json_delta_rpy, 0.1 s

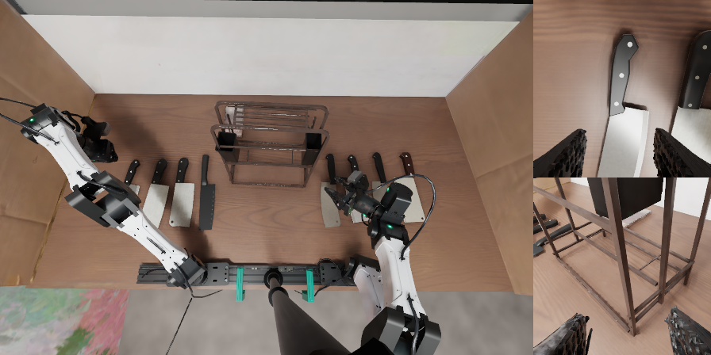R 261 -180 183, 65 70 -29, 72 -69 -4, 45. L 361 559 156, 16 -2 -99, -1 -100 2, 44. Camera -8 39 895, 38 -1 -93, 0 -100 1

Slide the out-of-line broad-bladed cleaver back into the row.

{"right": {"position": {"x": 0.2, "y": 0.0, "z": -1.2}, "rotation": {"roll": 0.2, "pitch": 0.3, "yaw": 0.2}, "grip": 0.50}, "left": {"position": {"x": -0.3, "y": -0.3, "z": -0.3}, "rotation": {"roll": -0.3, "pitch": 0.3, "yaw": 0.0}}}
